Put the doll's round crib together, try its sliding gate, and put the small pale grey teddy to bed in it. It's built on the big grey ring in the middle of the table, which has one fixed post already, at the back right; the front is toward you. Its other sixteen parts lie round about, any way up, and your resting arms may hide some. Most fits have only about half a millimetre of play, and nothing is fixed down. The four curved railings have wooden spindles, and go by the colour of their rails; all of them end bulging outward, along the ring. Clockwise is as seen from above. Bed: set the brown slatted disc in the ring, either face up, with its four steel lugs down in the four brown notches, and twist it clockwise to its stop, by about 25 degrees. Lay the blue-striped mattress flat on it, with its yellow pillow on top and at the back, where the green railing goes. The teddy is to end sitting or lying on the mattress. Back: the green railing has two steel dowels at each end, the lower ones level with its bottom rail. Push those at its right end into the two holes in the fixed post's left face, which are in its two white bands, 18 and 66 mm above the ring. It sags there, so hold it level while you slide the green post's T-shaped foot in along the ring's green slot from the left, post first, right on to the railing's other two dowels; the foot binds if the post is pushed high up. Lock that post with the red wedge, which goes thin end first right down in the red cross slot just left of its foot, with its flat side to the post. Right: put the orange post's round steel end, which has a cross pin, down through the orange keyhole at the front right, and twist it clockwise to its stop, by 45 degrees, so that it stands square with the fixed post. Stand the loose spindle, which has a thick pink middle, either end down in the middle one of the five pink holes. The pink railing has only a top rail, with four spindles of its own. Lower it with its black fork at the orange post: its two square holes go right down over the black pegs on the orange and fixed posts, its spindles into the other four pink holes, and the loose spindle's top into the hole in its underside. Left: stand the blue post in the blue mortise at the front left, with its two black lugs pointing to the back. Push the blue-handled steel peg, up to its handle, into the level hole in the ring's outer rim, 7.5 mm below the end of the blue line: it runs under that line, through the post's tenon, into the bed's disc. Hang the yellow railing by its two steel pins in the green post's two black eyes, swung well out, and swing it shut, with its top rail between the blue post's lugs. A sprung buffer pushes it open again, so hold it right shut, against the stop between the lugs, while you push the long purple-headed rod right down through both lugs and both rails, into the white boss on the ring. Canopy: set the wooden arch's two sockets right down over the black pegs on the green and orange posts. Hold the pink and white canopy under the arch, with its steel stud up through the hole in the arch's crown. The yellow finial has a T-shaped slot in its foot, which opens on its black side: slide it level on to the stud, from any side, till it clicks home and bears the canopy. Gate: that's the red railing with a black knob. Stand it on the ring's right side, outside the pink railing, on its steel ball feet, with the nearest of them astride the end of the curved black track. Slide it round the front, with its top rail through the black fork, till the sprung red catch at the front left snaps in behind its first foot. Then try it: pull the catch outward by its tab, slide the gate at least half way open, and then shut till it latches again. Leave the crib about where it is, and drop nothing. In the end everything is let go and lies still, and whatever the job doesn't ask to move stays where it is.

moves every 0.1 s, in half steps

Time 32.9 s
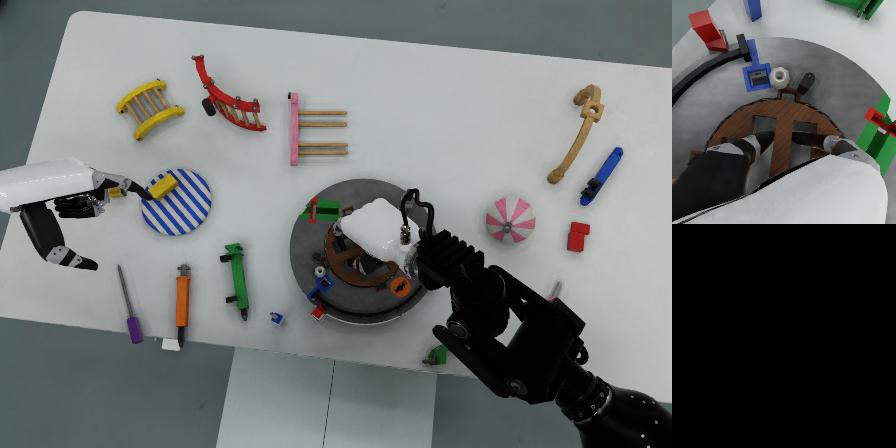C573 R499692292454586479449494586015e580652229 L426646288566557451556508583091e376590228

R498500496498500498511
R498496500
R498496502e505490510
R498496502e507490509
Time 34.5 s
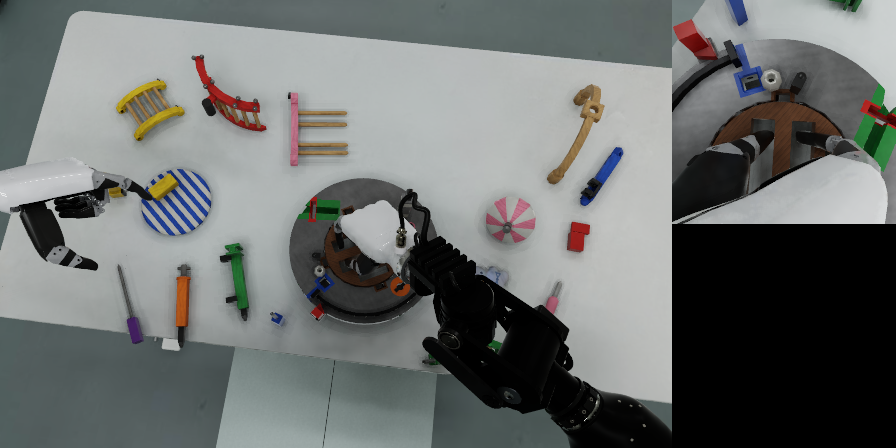C573 R498692293453587484459495591019e578654228 L426646288566557451556508583091e376590228

hold
hold
hold
hold
R500484498502496498500
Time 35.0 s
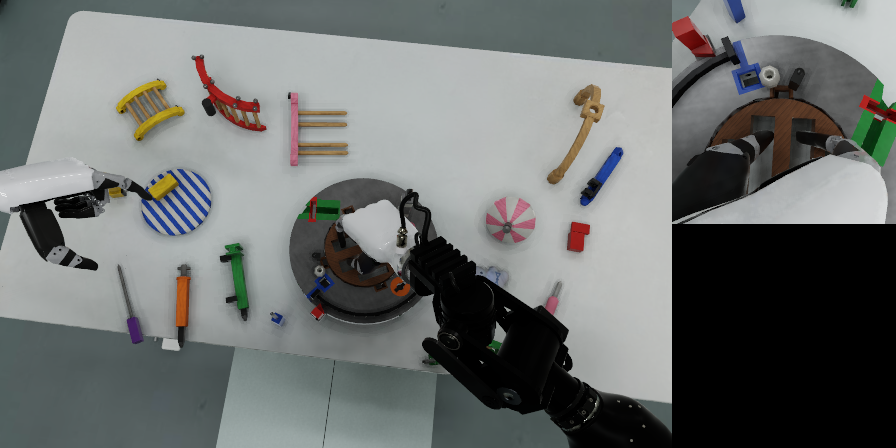C573 R499692293453587484459495591019e578654228 L426646288566557451556508583091e376590228

R500466500504492498500
R505468506511482493508
R511484505517474486508
R514494503517470484510
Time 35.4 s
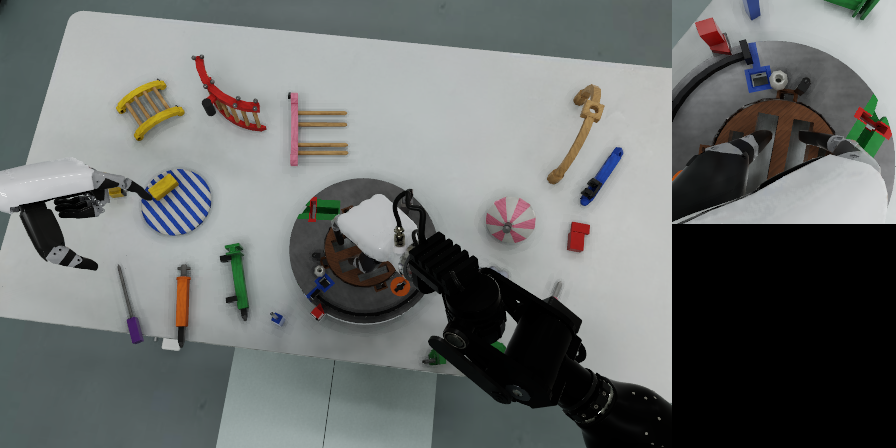C573 R499687293461591484446491584024e581650232 L426646288566557451556508583091e376590228

R513494505517470484507e537448531
R515494509519470484509e535446531
R517494508519470484507
R517494506517472484510
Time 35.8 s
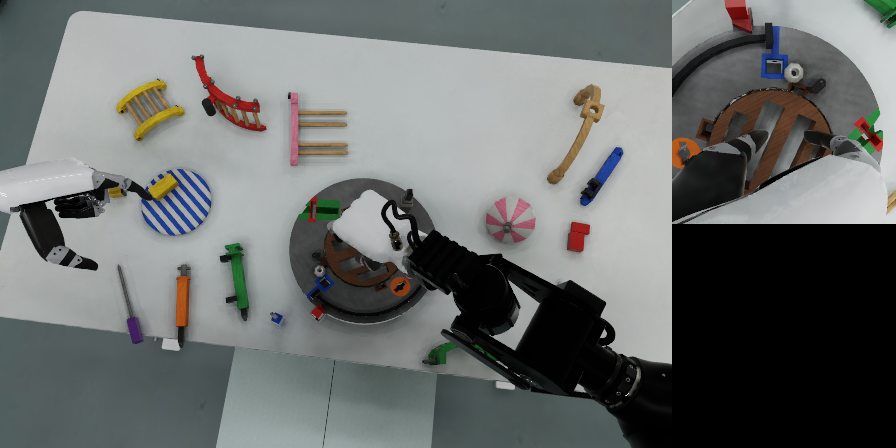C573 R501687293473596489428488569032e587641237 L426646288566557451556508583091e376590228

R515494505517472484509
R515496507519470484511
R515498507517470484509
R515500507517470484511
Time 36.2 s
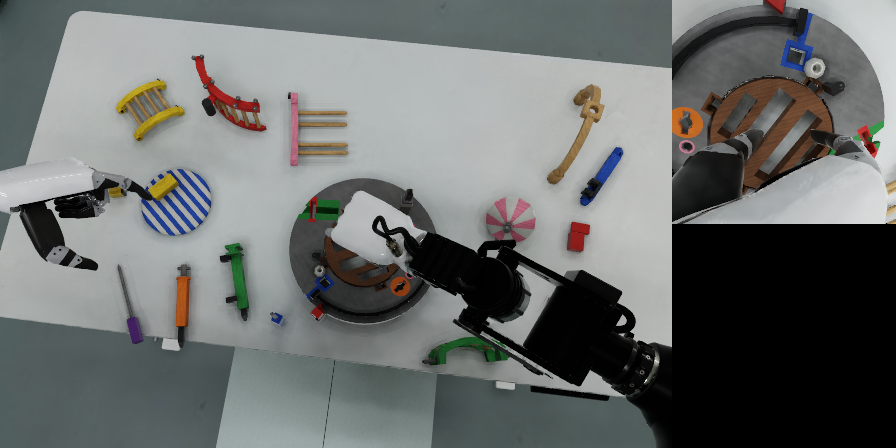C573 R503687293484599495416489553041e589635240 L426646288566557451556508583091e376590228

R513500507517470484509e512442525
R515502505517470484512e511436525
R517500508519470484510
R517500506519470484512
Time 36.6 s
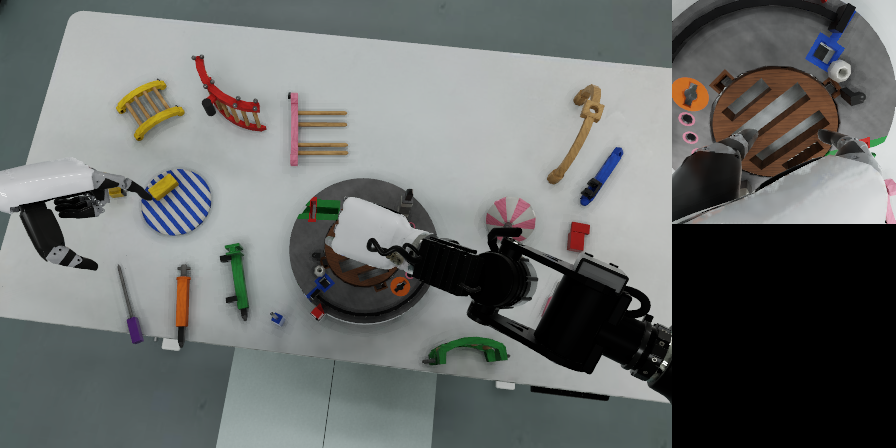C573 R505688293495600506404494529055e591624245 L426646288566557451556508583091e376590228

R515502505517470484509
R513502505517472484512e496446520
R513502505517472484510e492440523
R511496509513482491506
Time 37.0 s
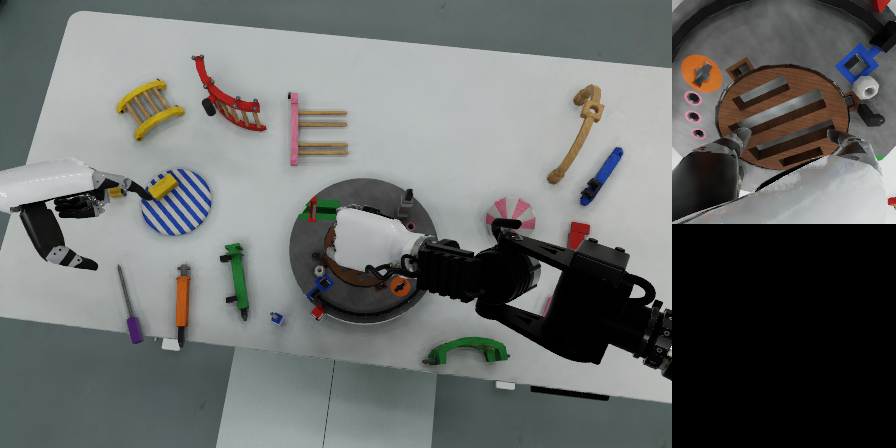C573 R507689293502599516401501510066e590616247 L426646288566557451556508583091e376590228

R507496507504494498500
R506500501
R504500502
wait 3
R502506502
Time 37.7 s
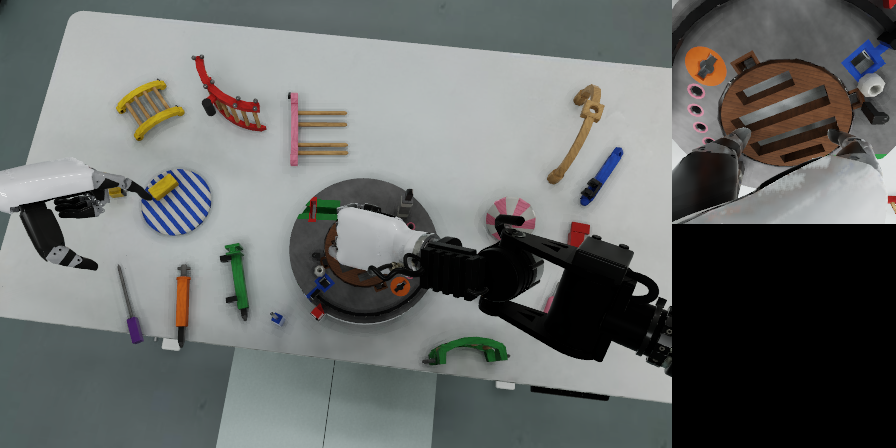C573 R508689294503598518400501508067e590615248 L426646288566557451556508583091e376590228

R502512502500502498500
R502514500
R498514498e487478513
R498516500e485472515
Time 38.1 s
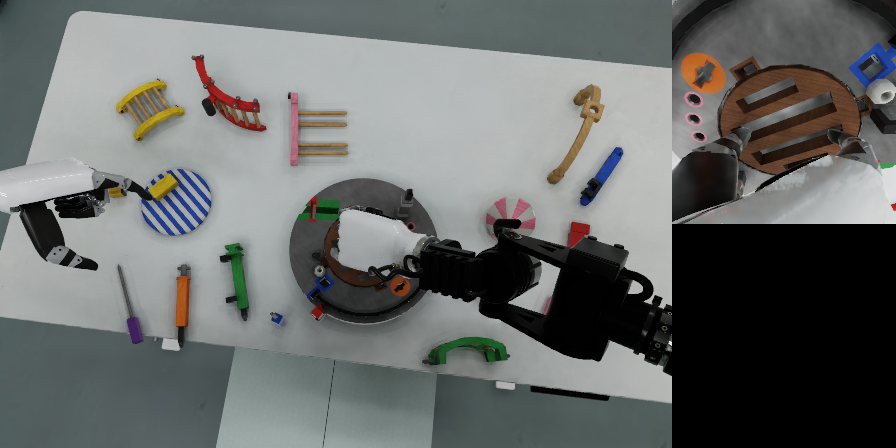C573 R509692293504599517400502509067e589614249 L426646288566557451556508583091e376590228

R498508504
R498504500502502500500
R496504500502506500500
R498504498500514500500e487482509
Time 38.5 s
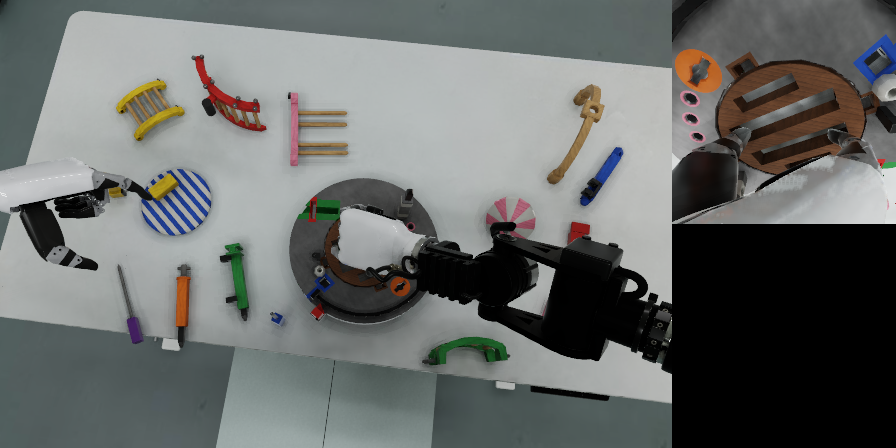C573 R509693294505598518401502513067e588612250 L426646288566557451556508583091e376590228

R496502496500520500500e485480512
R496498496502520498500
R495500494500520500500
R493502495498520502500
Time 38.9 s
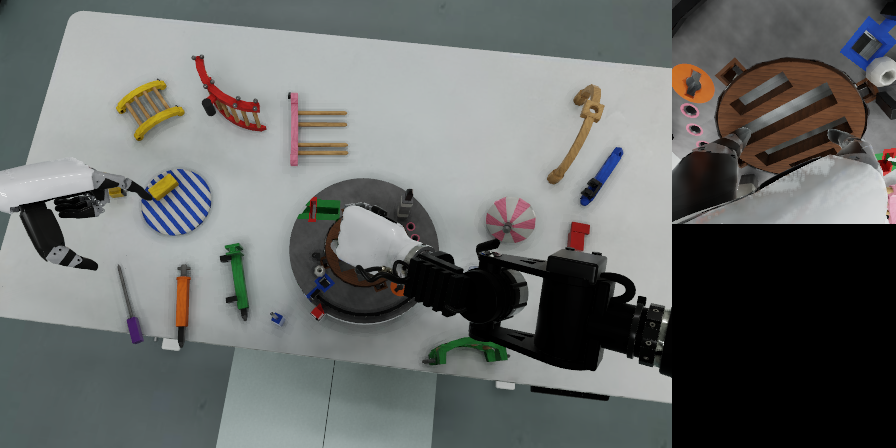C573 R509692294508598517404502528067e586611251 L426646288566557451556508583091e376590228

R493502495498522500500
R495502492500522500500
R493502493500522500500
R493502493498522502500
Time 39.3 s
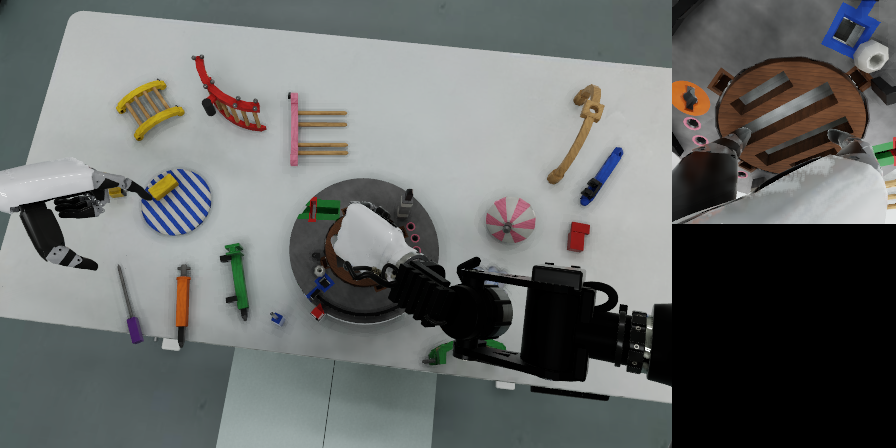C573 R508692294511598516410503544067e585614251 L426646288566557451556508583091e376590228

R493502495498522502500
R493502495500520500500
R493502495500516500500
R493502495500512500500
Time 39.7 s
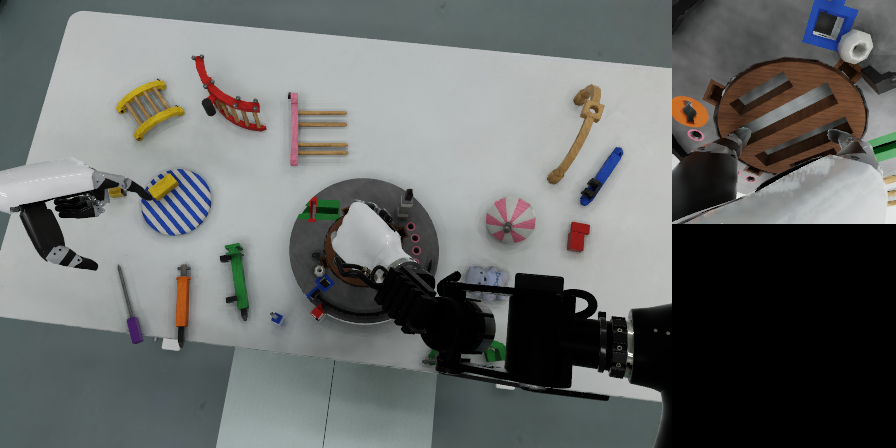C573 R508692294513598514417502556067e583618252 L426646288566557451556508583091e376590228

R493502495500510500500
R494502497
R500500500
hold
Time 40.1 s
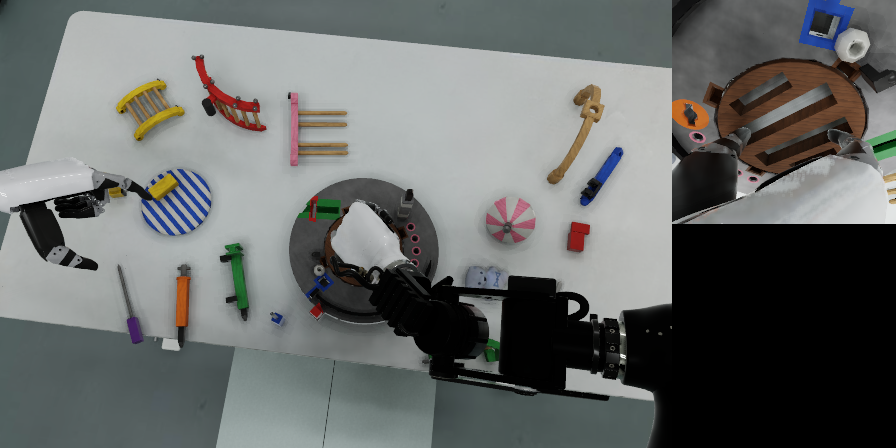C573 R508692294513598514419503559067e582620252 L426646288566557451556508583091e376590228

hold
hold
hold
R498486500500494500500
R498472500500488500500
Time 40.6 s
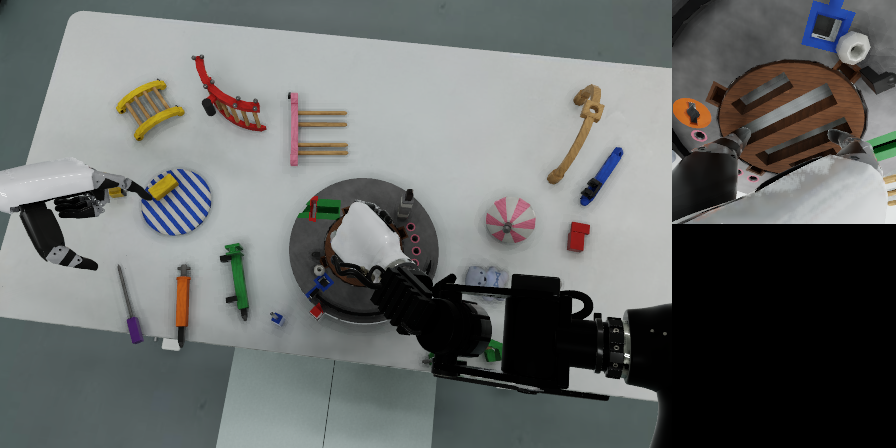C573 R508692294513598513418503558067e582619252 L426646288566557451556508583091e376590228

R514448497502488498500
R531432493504490498500
R553422485502492498500e563448466
R570422477502494498500e574444451
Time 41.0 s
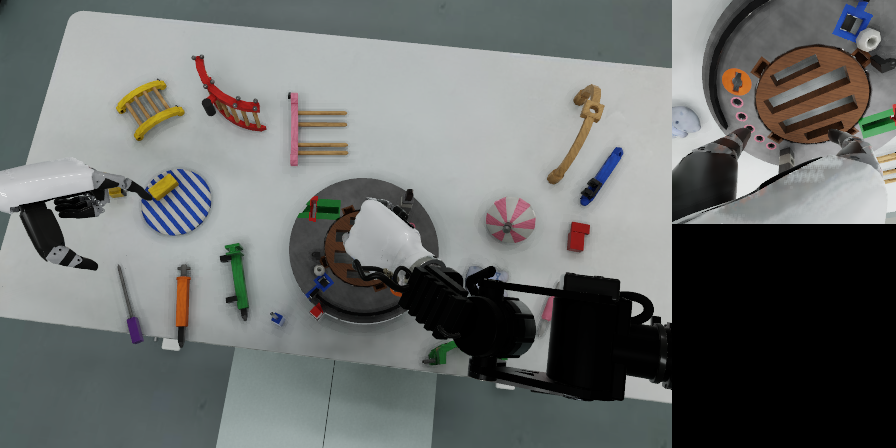C573 R514678290513598514413504550067e591609248 L426646288566557451556508583091e376590228

R549452489
R520480502
hold
hold
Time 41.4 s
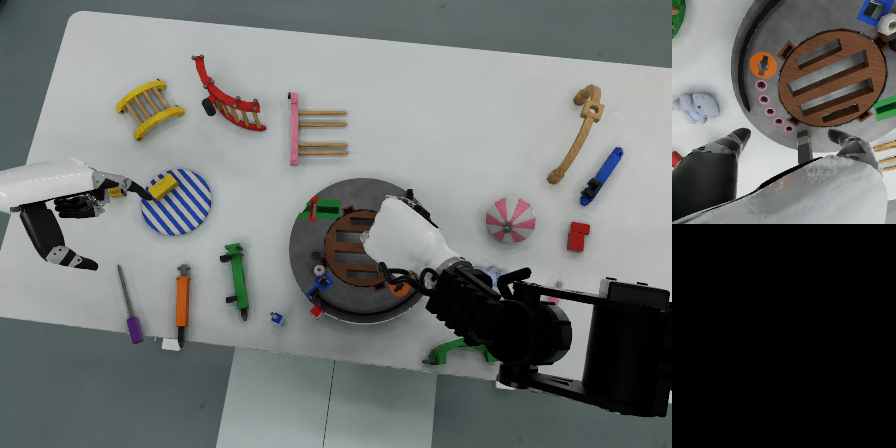C573 R519674290513598515413504550067e596605244 L426646288566557451556508583091e376590228

hold
R506500499e504494498
R526502501500498500500e515482485
R552506501498496498500e531466469
R578504498496496498500e543454450
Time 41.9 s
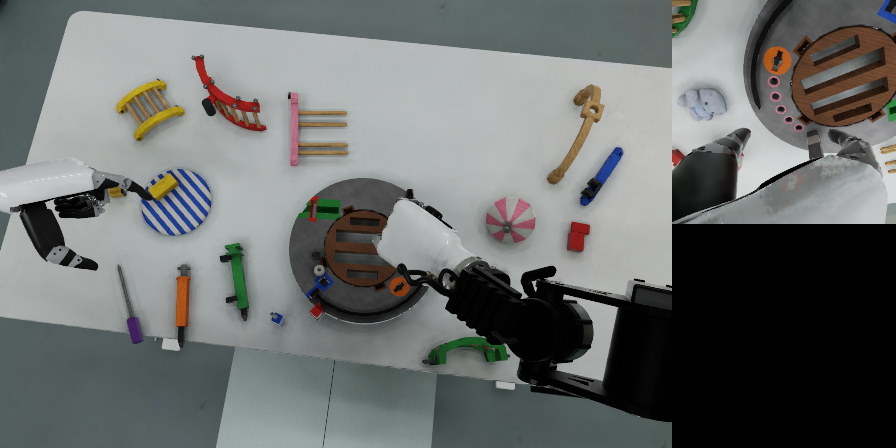C573 R525675289512598514412504546067e600601239 L426646288566557451556508583091e376590228

R598502490496494500500e550448433
R608498479496494502500e552446417
R609496463494494505500e547452407
R596492450495492507500e541462402
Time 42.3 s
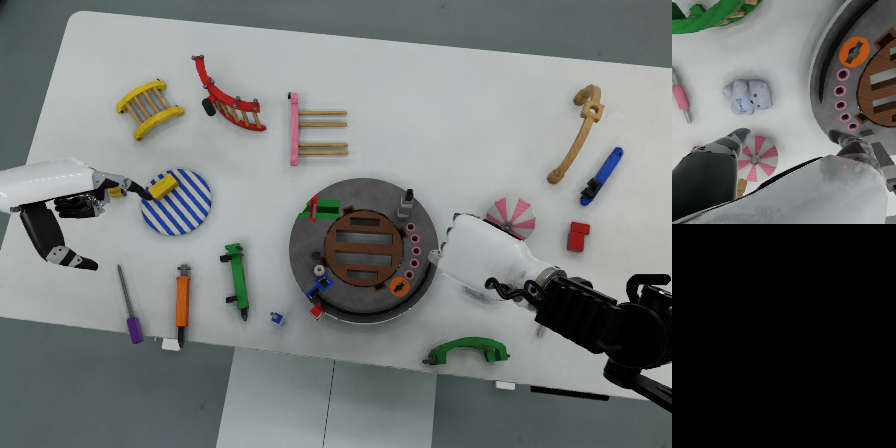C573 R544675282508599511408503540067e609591224 L426646288566557451556508583091e376590228

R581492442495490509500e533472404
R563492442495490511500e524482415
R545494451497494508500e515492432
R529496471e508496457
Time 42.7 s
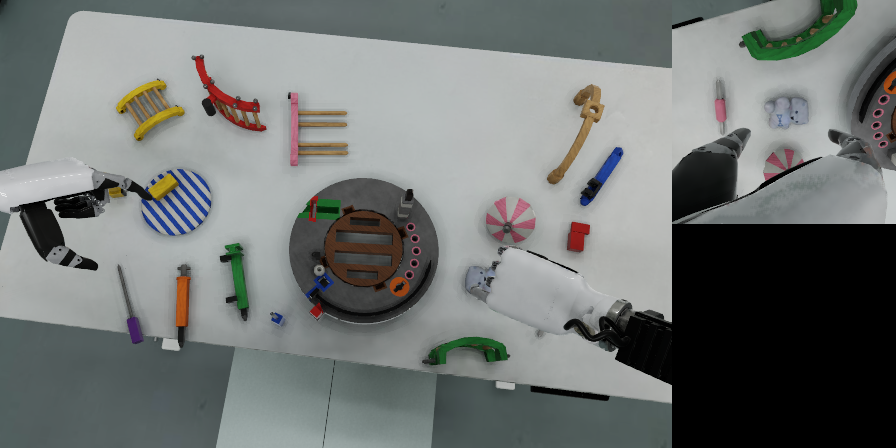C573 R555674271501600508406499533067e613588209 L426646288566557451556508583091e376590228

R513498489e504498482
hold
hold
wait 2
L500500500500500500484
